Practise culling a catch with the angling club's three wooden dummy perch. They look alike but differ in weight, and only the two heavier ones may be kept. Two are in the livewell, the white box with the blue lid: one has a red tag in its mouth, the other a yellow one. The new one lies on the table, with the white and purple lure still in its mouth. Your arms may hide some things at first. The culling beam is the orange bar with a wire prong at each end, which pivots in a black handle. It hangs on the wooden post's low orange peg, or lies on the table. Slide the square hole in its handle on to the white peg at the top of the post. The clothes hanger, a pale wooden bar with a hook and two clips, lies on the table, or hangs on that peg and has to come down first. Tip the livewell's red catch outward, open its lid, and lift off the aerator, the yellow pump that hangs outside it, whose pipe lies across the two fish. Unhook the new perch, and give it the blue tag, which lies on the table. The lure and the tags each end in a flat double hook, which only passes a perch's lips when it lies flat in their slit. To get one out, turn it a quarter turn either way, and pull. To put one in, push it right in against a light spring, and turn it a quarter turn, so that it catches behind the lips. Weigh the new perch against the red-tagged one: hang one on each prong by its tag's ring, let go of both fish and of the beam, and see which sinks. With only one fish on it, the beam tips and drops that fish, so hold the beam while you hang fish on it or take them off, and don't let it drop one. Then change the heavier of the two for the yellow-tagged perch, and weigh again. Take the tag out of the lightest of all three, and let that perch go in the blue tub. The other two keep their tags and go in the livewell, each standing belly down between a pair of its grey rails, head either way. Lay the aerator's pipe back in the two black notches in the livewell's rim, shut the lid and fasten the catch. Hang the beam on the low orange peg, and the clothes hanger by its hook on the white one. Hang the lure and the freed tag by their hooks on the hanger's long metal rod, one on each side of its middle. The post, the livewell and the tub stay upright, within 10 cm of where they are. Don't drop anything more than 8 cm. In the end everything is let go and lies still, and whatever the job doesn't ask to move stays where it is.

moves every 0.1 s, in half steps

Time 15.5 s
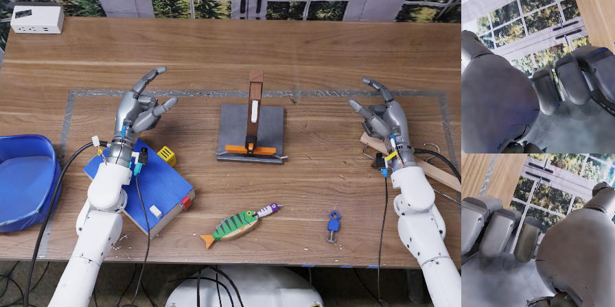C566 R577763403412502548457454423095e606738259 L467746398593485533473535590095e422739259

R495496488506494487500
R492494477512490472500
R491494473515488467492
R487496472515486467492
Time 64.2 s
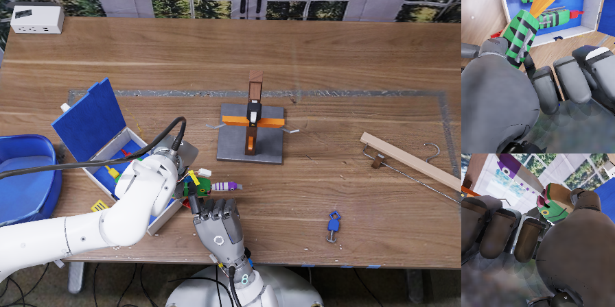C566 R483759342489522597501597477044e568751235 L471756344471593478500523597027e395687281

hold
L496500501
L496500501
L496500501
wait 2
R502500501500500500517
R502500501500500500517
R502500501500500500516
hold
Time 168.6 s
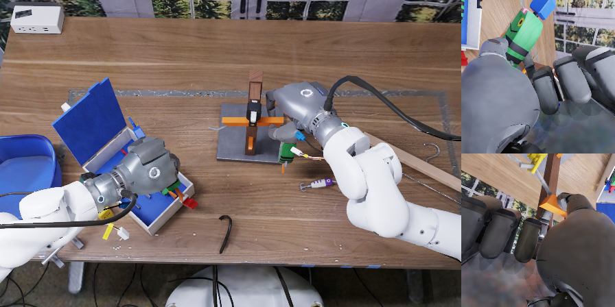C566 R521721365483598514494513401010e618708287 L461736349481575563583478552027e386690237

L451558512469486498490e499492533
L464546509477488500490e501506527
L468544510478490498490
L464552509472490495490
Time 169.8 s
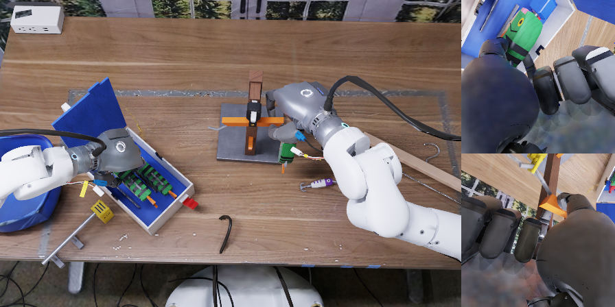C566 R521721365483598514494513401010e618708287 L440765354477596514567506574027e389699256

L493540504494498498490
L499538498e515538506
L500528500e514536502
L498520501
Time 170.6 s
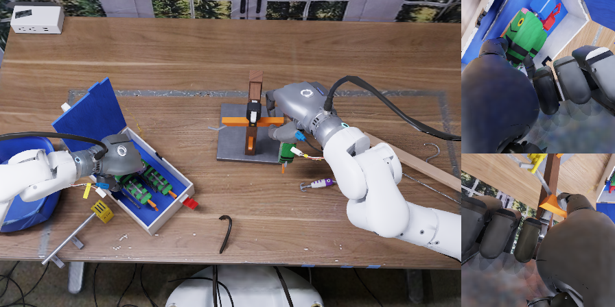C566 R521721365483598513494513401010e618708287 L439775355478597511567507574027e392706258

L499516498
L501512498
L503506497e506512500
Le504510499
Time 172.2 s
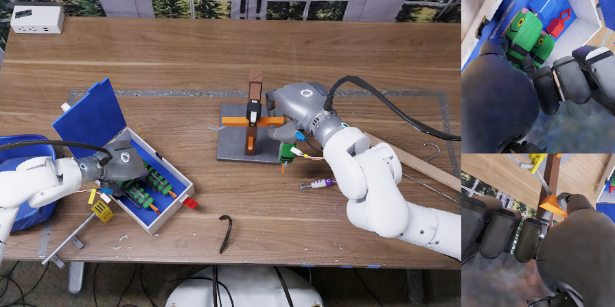C566 R521721365483598513494513401010e618708287 L439783355477597511566508575027e395711258

L505516497
L504514499
L502514501
L502516501
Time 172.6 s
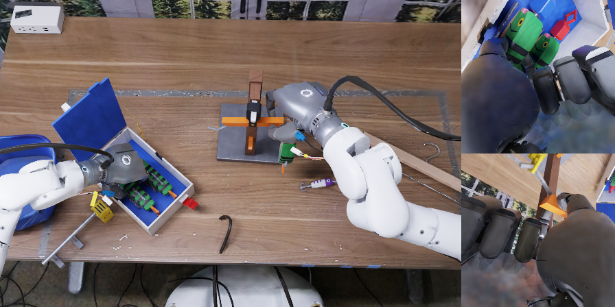C566 R521721365483598513494513401010e618708287 L439786354477597510566508575027e395712258

L504516501
L504512499
L504506499
L502502499
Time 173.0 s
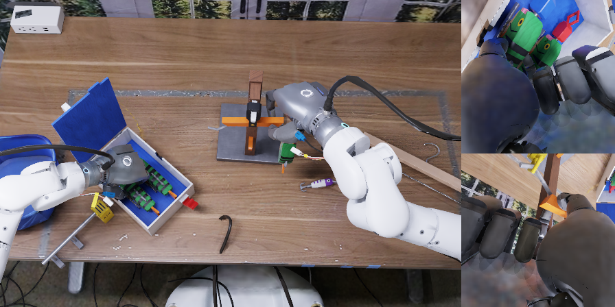C566 R521721365483598513494513401010e618708287 L439788354477597510566508575027e396713258

L502502499
L502502499
L502502499
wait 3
L502502501500500500514
L502502501500500500510
L502500501500500500510
L501502498
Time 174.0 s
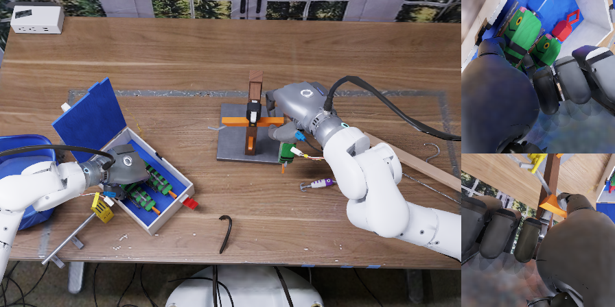C566 R521721365484598513494513401010e618708287 L439788355478597511566507575032e395712258

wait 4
L499474498
L499446498
L507430504500498494500
L519428507499494487500
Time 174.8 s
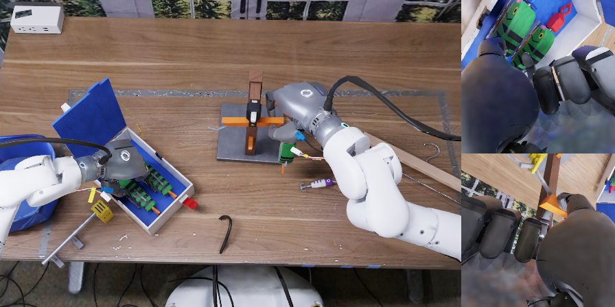C566 R521721365484598513494513401010e618708287 L441779354481598508565506576032e394710258

L535448508496490478505
L545466510493486471505
L552480508492484467507
L552482506493484465505
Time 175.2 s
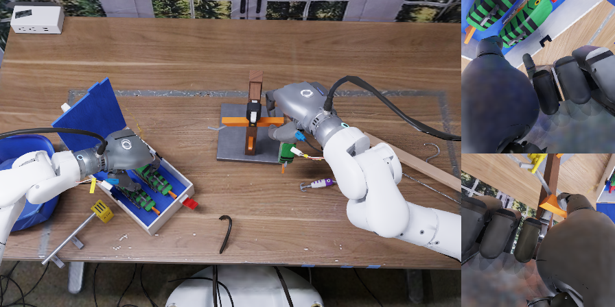C566 R521721365484598513494513401010e618708287 L451772355501600503558497581038e395712257

L552482506491484464506
L550482507491482466505
L550482507491482466506
L555482505491484466500
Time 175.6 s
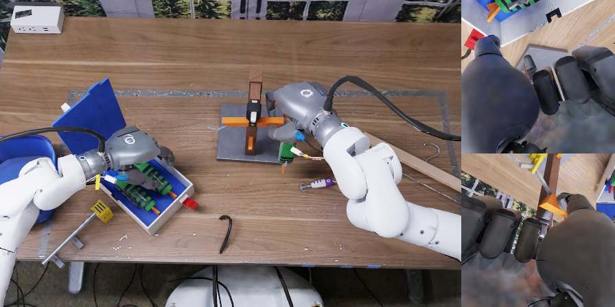C566 R521721365484598513494513401010e618708286 L461768356525597498546490588045e398717255

L557478505493484465506
L555478505493484465505
R500502500499500504492 L555478505491484464506
R500502500500500506492 L555478505491484464505
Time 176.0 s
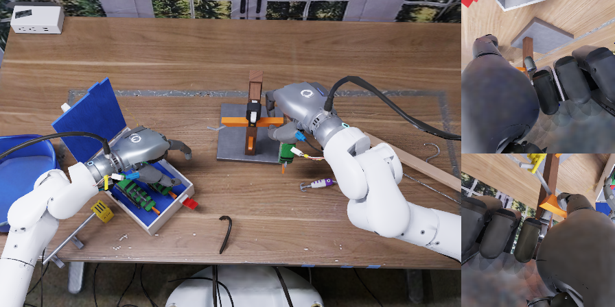C566 R521721365482597513494512401010e618708286 L473764358549587496533486593051e402724251

R502502501500500508492 L557478505493484465506
R502502501500500508492 L555480505493484465505
R502502501500500508492 L555478505491486464506
R500502500502500509492 L555478505491486466500
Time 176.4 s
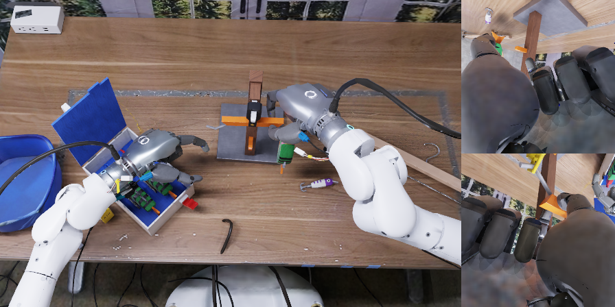C566 R521722365476596513493512401010e619711282 L484760359569572498518485597058e408731247

R500502500502500509492 L557480503491484466505
R501504498500500508492 L560480502491484464500
R502502499500500508492 L560480502491484464500
R502502499502500509492 L557480503491484464500
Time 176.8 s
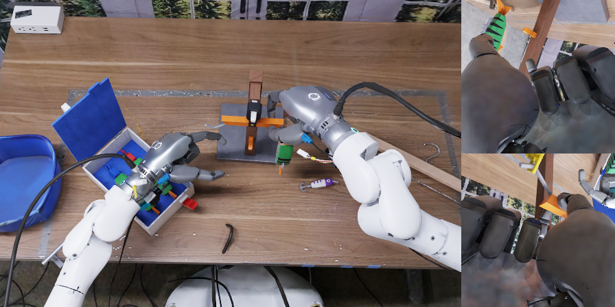C566 R521723365471595514493512401010e620713279 L495756360584553503503488599061e417738242

L558480501491486464500
L558480501491486464500
L557480503491484464500
L555482503492484467500
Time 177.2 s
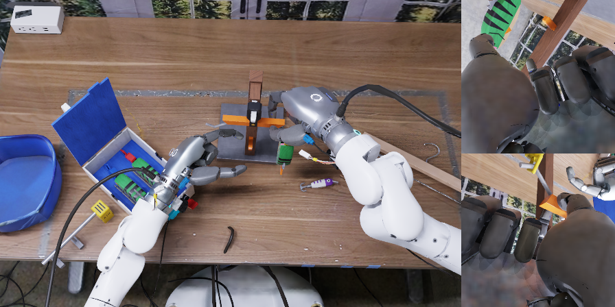C566 R521723365469594514492512401010e621714277 L506752361594531511490495599061e427744239

L537488500495492480500e529512491
L531496500497496489500e516506502
L528498505498496493500
L532500505498498493500
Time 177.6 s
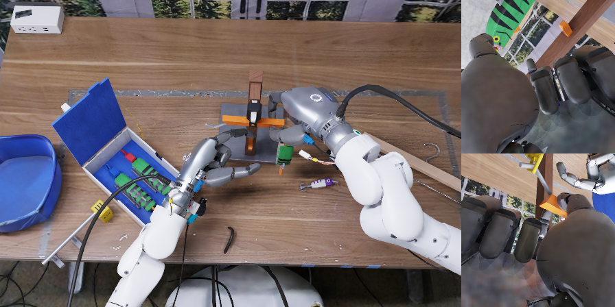C566 R521723365469594514493512401010e621714277 L513751361596523514486499599061e433747238

L526502505
L519502505499498498500
L515500506
L515500504501498496500
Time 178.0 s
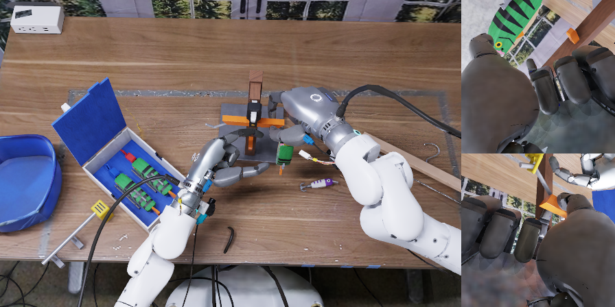C566 R521723365469594514493512401010e621714277 L517752362597521514485499599061e435747238

L513500506
L514502504499498498500
L509500505
L506498502
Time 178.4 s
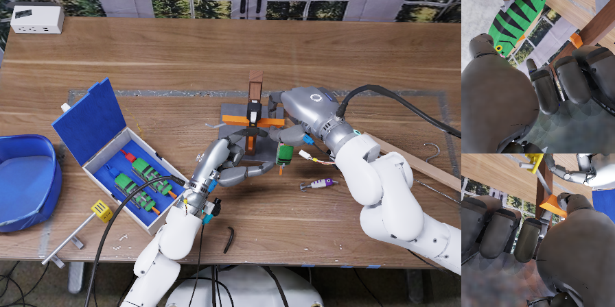C566 R521723365469594514493513401010e621714277 L520752362597520515485500599061e438748239

hold
hold
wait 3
L516504502
L530510504
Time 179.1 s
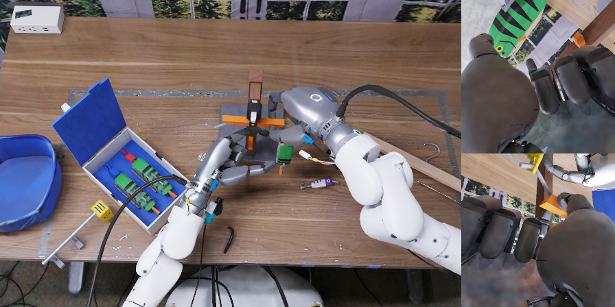C566 R521723365469594514493513401010e621714277 L522752363597520516484500599061e439748239

L535514501
L527514501498498499500
L520510501
L516508500
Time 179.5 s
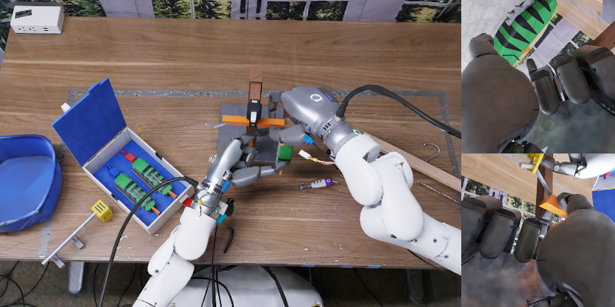C566 R521723365469594514493513401010e621714277 L527754363597520516483500599061e442749240

L514506502
L514506504
L515508504
L510506503
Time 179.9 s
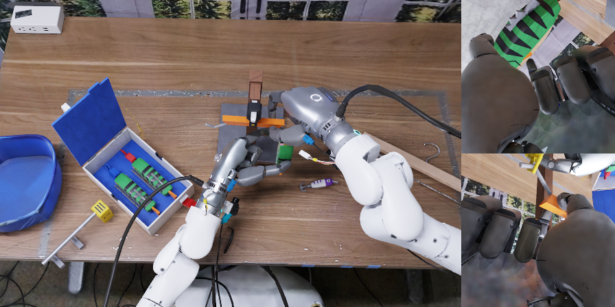C566 R521723365469594514493513401010e621714277 L530754363597520516483500599062e444749242

L506506500
L504506501
L504504501500500500460
L502502501500500500460
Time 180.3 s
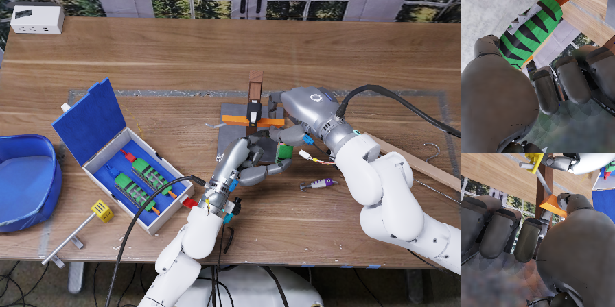C566 R521723365469594514493513401010e621714277 L530755364597520517483500599047e444749242

L500502500500500500460
L500502500500500500460
L500502500500500500460
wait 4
L509494498
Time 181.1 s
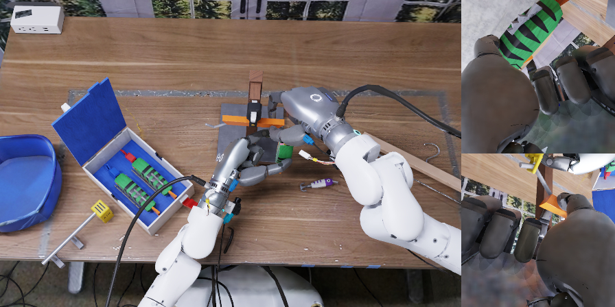C566 R521723365469594514493512401010e621714277 L531755364597520517483500599047e445749242

L515484498
L528478495
L537476494
L541488478
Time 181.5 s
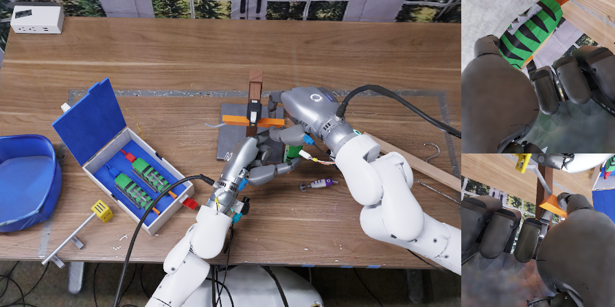C566 R521723365469594514493513401010e621714277 L536752363596520517483500599047e446750241

L541498465
L507508458502500515490
L476506458502498532490
L452498470505494536490
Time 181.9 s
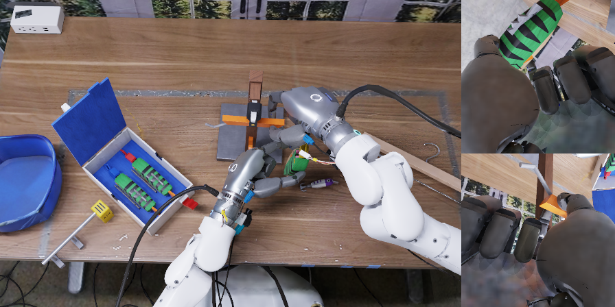C566 R521723365469594514493513401010e621714277 L536755356592534518482497598047e443749235

L451490476505494536490
R500500500500500500522 L450492478505496536490
R500500500500500500522 L450492478505496536490
R500500500500500500516 L452494479504496538490
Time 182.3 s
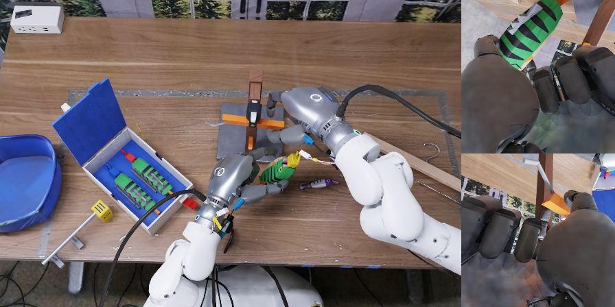C566 R521723365469594514493513401027e621714277 L526756351578558522481490598047e435747229

L454494477504496538490
R510474492499500498500 L456492478505496536490
R518446486 L461494477505496535490
R516448494500500500500 L478494483502498521490
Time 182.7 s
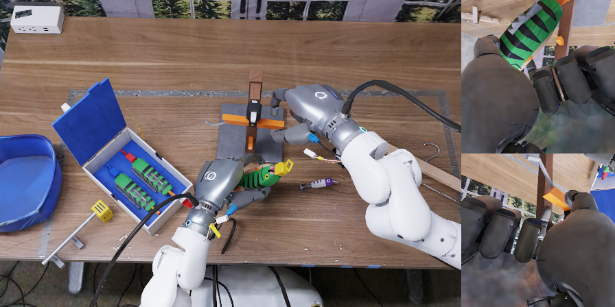C566 R523717363470594513493512401027e622711278 L517756348560575526481482596047e428744227

R518474472493490494507 L479496484502500521490
R524494444483482487507 L467500483503498528490
R525490455487486488500 L473496486502498521490
R522492456488486491505 L478496483502498523490
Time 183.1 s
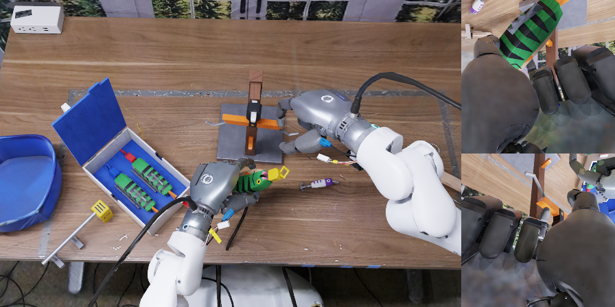C566 R527715354476597501504502400034e626705276 L511757345546584528482478596047e424742227

R522500442483482487500 L470502481502498530490
R521502452487486488500 L477496485502498521490
R505514458492490490500 L479496486503498519490
R491530450494490490500 L473498484503498526490e478490513
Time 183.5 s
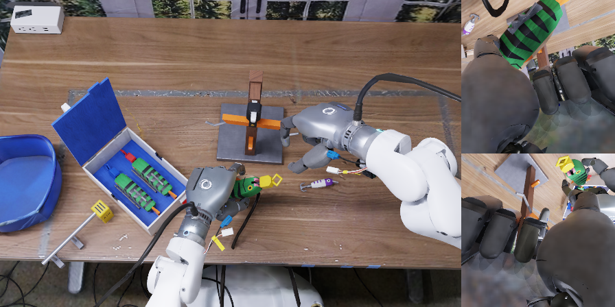C566 R529717343484598491514493401037e629702275 L505758342529591530485474595047e421741228

R485540440492490490500 L473498484501498525490e479490515
R473548462500498494500 L477498485502498523490
R458556478509506498500e489516511 L475498485502498523490
R448560479513506499500e478528519 L475500485502498523490
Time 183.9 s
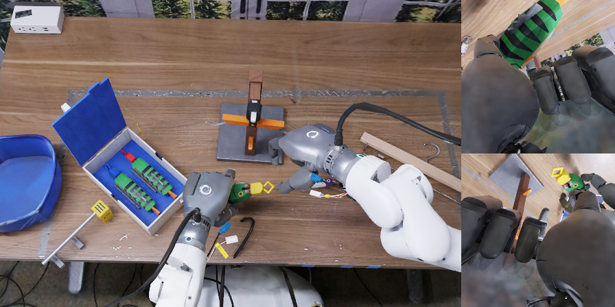C566 R523726338488599495512497401037e627704275 L499758340511594531488470595047e419740230

R463544477507502498500 L484498491502500515490
R460544481504502499500 L484498489502500515490
R455550490510508501500 L476498489502498521490
R447560481510506501500 L477500487502498521490
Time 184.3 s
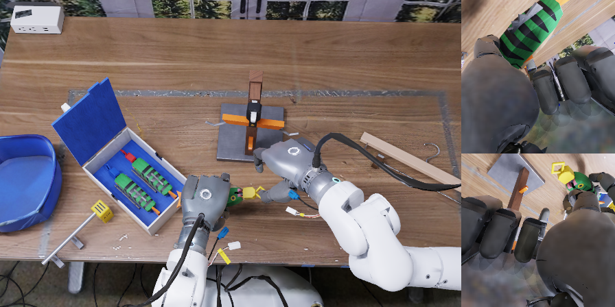C566 R516734337488599505507506400037e621711279 L494759338498594533491467594047e418739230

R461550477504502501500 L484500489500500515490
R473546484502502501500 L486500492501500513490
R480540497504504499500e471546486 L486498492503498513490
R479540492e472548482 L488500492501498513490
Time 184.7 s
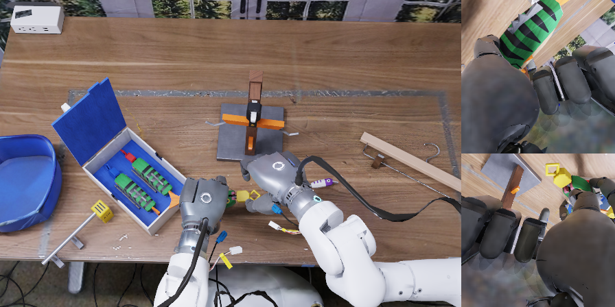C566 R510741335487599509505510401037e615719279 L491759336488593534493465594047e417739230

R484536491500502500500 L492502492500500508490
R488528497 L493498496500500506490
R491524495500502500500 L493498496500500506490
R492520498 L493498496500500506490
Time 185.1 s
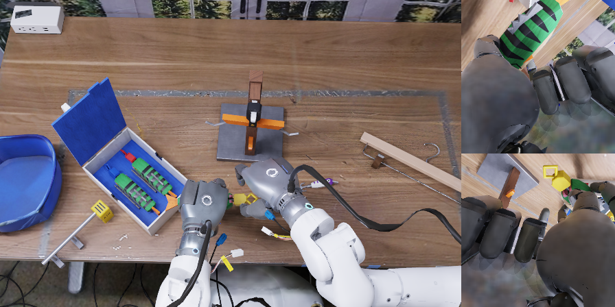C566 R508745335487599511504511401037e612724277 L490760335483593533495466594047e417739229

R492518498500502500500 L495498496
R492518498502504501500e486524484 L495498496501500504490
R492518498e485526479 L493498496500500506490
R495516495 L497498497
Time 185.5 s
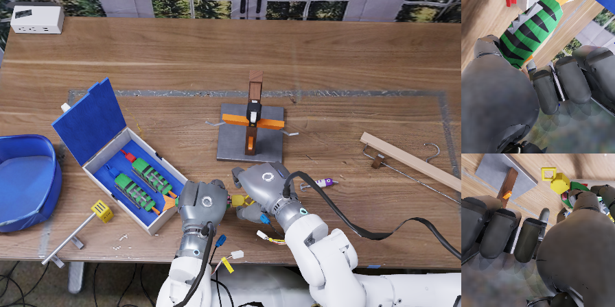C566 R506748334487598512502512401037e610727275 L488760335480592533496465594047e417739229

R500506500
hold
L500496500
L500496500
hold
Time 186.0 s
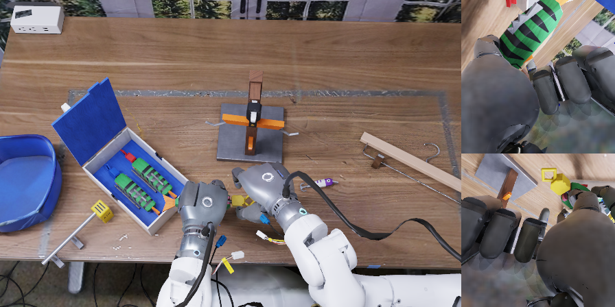C566 R506748334487598512502512401037e610728274 L488760335480592533496465594047e417739229

hold
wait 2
R499518504497498497500
R496532505495498495500
R498534508495498495500
